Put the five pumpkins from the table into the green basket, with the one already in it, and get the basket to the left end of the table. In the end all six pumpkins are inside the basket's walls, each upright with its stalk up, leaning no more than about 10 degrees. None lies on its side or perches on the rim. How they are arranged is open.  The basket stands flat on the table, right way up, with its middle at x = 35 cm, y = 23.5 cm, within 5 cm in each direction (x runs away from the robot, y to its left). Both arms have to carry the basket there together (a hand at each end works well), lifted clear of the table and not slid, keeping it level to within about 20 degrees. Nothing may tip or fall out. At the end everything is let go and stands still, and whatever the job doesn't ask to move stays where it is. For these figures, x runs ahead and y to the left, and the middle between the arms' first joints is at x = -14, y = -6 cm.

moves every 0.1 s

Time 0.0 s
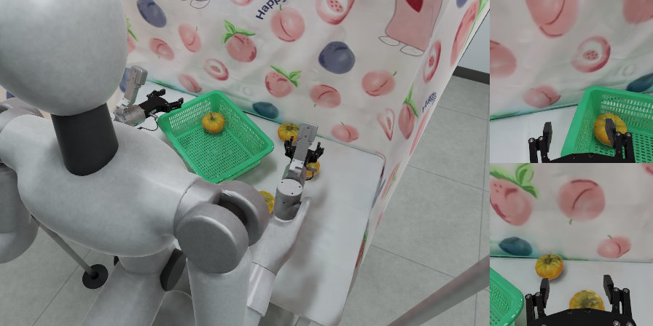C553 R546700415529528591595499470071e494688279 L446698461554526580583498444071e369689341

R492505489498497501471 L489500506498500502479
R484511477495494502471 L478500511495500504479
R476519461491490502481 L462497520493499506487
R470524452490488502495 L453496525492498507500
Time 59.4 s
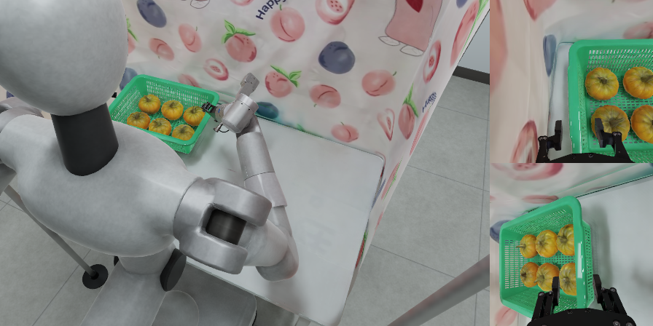C553 R474705448464566566573564476044e519686331 L389705472525572565595496468043e347677358

hold
hold
hold
hold
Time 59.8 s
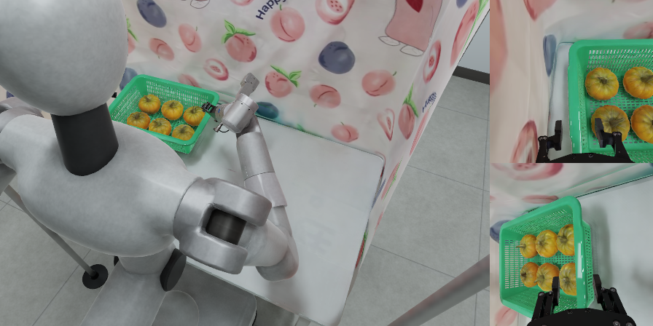C553 R474705448464566566573564476044e519686331 L389705472525572565595496468043e347677358

done
